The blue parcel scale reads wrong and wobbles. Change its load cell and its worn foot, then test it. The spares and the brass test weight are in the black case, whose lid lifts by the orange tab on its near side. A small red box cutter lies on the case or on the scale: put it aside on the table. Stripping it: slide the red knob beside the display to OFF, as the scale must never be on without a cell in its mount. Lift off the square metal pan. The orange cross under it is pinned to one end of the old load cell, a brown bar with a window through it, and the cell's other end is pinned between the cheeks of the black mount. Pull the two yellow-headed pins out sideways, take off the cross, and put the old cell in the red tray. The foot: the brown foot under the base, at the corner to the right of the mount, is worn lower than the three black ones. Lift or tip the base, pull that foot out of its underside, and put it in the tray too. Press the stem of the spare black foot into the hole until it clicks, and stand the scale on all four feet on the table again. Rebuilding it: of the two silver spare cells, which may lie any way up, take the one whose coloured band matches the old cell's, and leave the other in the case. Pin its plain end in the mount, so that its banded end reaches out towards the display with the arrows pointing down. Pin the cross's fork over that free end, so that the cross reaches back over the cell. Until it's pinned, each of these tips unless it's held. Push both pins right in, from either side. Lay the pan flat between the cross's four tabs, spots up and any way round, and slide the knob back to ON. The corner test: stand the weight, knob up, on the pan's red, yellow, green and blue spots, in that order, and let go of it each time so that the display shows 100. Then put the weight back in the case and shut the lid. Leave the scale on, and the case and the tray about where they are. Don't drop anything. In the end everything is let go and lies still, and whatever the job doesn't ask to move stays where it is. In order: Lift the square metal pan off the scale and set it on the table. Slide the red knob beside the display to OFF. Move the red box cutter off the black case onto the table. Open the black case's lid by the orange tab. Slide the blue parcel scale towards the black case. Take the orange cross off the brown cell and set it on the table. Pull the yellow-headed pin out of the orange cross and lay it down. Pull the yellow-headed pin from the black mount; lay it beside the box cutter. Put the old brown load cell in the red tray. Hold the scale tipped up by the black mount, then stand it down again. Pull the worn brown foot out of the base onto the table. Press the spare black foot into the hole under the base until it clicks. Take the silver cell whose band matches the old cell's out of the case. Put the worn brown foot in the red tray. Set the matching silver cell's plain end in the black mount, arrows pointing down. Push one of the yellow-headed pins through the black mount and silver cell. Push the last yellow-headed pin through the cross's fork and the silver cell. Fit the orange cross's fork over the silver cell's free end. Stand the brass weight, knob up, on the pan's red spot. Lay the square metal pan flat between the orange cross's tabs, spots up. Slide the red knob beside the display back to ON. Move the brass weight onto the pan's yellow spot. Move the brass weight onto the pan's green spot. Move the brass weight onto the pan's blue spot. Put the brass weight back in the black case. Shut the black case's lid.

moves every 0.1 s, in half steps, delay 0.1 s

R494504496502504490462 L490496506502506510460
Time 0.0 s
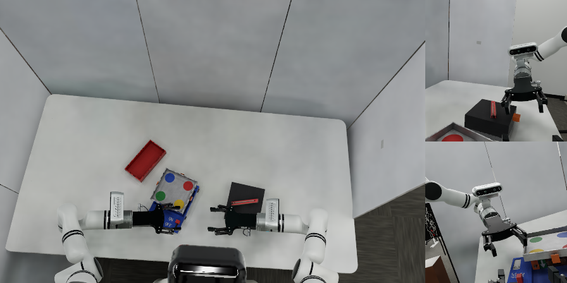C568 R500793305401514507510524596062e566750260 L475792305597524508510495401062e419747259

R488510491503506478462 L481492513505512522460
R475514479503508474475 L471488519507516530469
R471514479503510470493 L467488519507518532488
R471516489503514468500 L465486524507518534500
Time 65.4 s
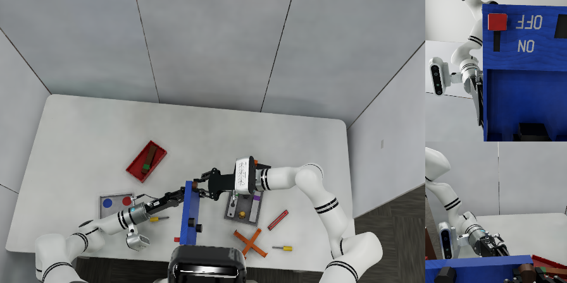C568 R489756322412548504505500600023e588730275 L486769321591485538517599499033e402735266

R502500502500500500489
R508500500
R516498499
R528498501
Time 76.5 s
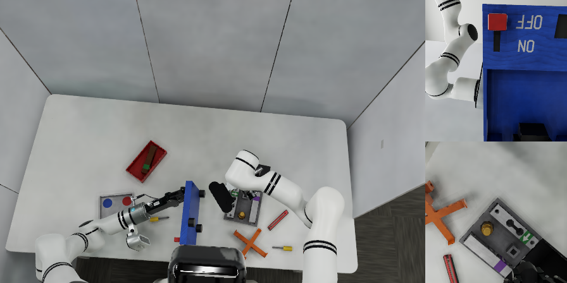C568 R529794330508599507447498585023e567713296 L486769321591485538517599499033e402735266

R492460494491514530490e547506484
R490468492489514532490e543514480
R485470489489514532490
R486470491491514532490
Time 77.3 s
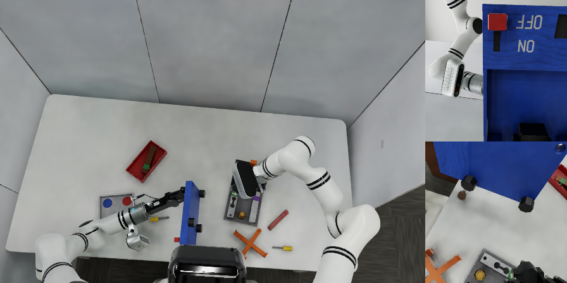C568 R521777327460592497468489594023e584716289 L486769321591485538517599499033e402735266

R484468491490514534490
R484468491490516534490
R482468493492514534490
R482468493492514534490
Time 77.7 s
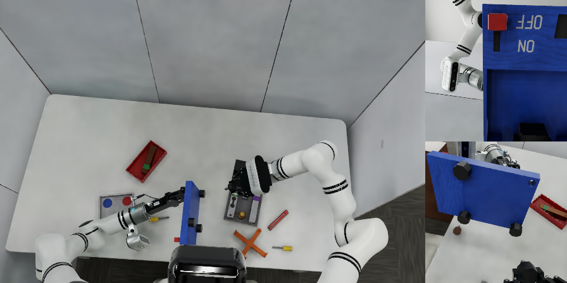C568 R517769325438578497480489597023e589721283 L486769321591485538517599499033e402735266

R480468491490514534490
R482470491490514534490
R480468491490514534490
R480468491490514534490
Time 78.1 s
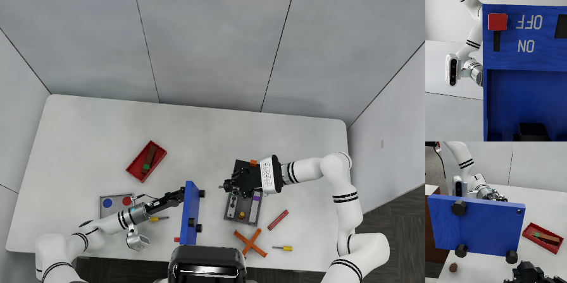C568 R512762324420560499492492599023e591727276 L486769321591485538517599499033e402735266

R480466491490514534490
R468474491491512530490
R460484494493508524490
R462488496493506518490
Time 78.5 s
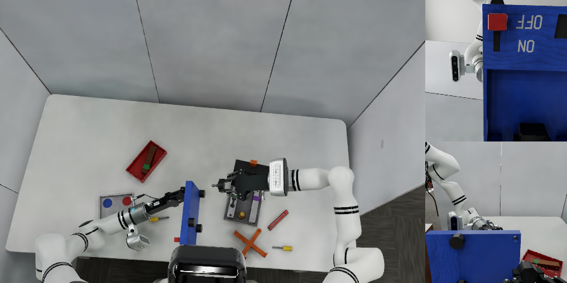C568 R506756322409541503502497600023e590734269 L486769321591485538517599499033e402735266

R476490499497506512490
R480496501498502506490
R482502501
R482504501
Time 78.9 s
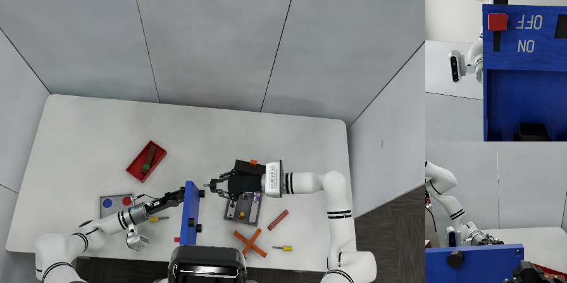C568 R501754322406534505505500600023e587738267 L486769321591485538517599499033e402735266

R484502501e484510499
R484500501e484510499
R484502499
R486502501
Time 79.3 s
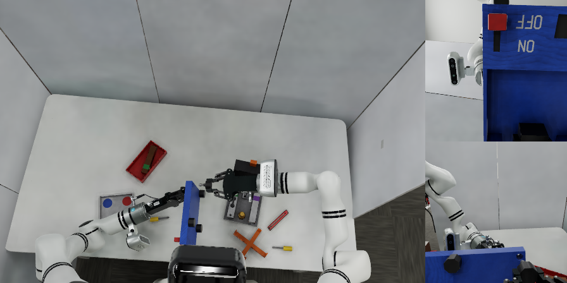C568 R498755322406534505505500600023e584739268 L486769321591485538517599499033e402735266

R488502501
R494500500
hold
hold
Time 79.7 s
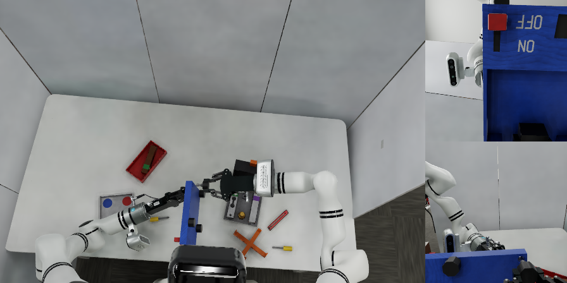C568 R496755322406534504505500600023e583740268 L486769321591485538517599499033e402735266

hold
R496504500
R492510500500502500490
R490508498
R490504498
R490502500
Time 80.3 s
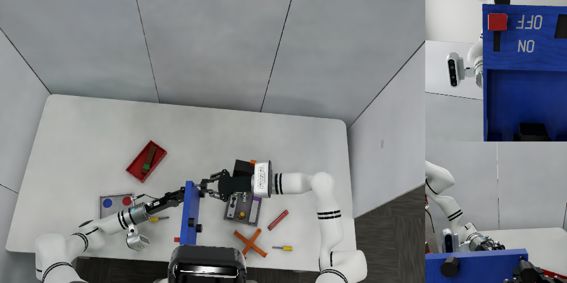C568 R495756322406534505505500600023e582740268 L486769321591485538517599499033e402735266

R490504500
R490502500
R490502500
R490502500
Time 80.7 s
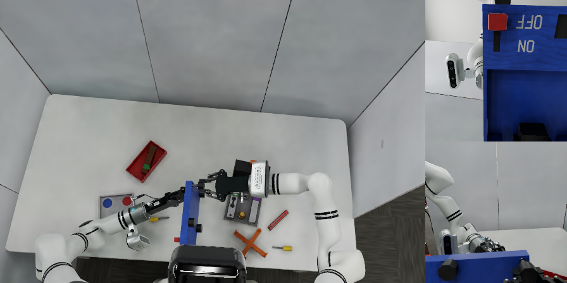C568 R493756322406534505506500600023e581741268 L486769321591485538517599499033e402735266

R488502501
R486502501
R486502501
R490502500
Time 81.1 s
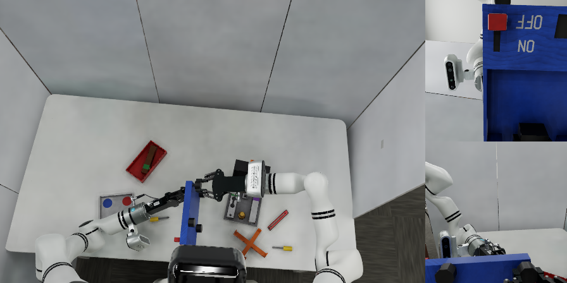C568 R490757323406534505506500600023e580741268 L486769321591485538517599499033e402735266

R492502498
R492502498
R492502500
R492502500
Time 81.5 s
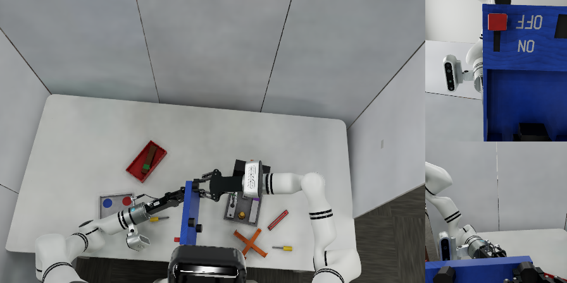C568 R489757323406534505506500600023e579741269 L486769321591485538517599499033e402735266

R496500500
hold
hold
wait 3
R498500498500500500516
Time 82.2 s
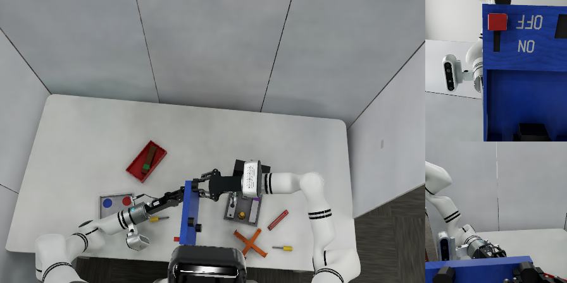C568 R488757323406534505506500600023e579742269 L486769321591485538517599499033e402735266

R498500498500500500516
R500500500500500500511
hold
hold
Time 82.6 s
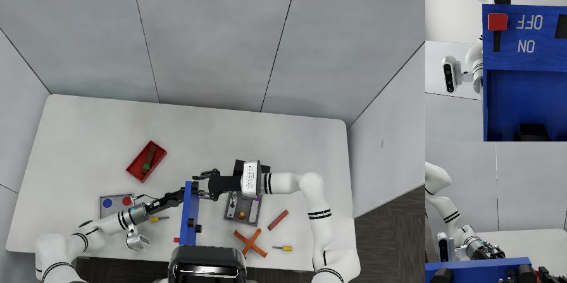C568 R488757323406534506506500600037e579741269 L486769321592485537517599499033e402735266

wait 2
R528492499
R558482497
R556486504
R556496504506494492500
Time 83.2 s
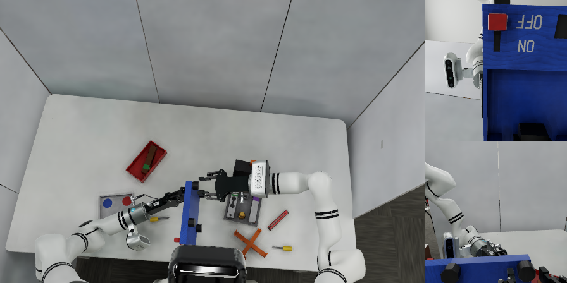C568 R494754322406533505505500600037e582740269 L486769321591485538517599499033e402735266

R568498503511486485500
R558496507509490488500
R534512505511486485500 L500508504501500512490
R520526503517478479500 L500518508501500524490
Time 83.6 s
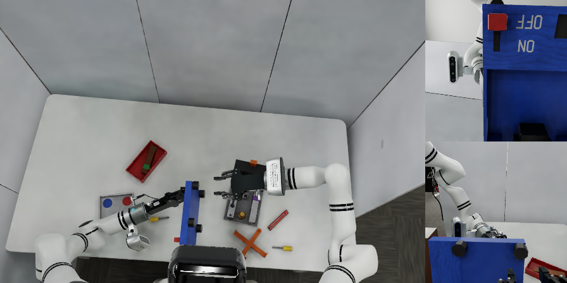C568 R505755321409541499496494600037e587734273 L487769321592486538515599499033e401734266

R514528505519474475500 L493528512501498534490
R514528507519474475500 L491532514500498538490
R514528507519476477500 L489532513500498540490
R514530507517476477500 L487532517502498542490
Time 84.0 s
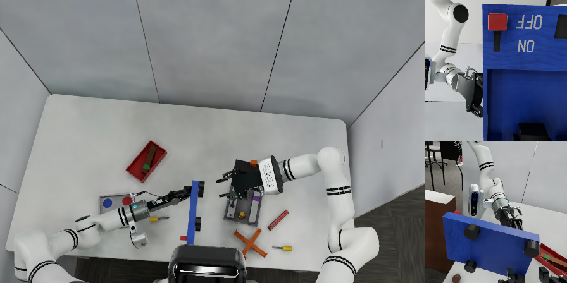C568 R507761321418556488475484596037e585726281 L487774323592507538493600499033e392725267

R514530507517476475500 L489530517502498540490
R512528507519476475500 L491530518502498540490
R514528507519474477500 L491530516500498540490
R514528507519474477500 L491526516502498540490
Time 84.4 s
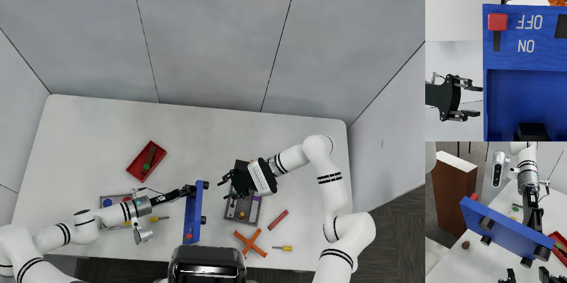C568 R510768322432571482454478586037e582720288 L487781325586533539464593499033e387715269

R514528509519476477500 L491528516502498540490
R514528509519476477500 L493528516502498538490
R512528507519476477500 L495528516502498538490
R510528506519474477500 L497526514502498538490
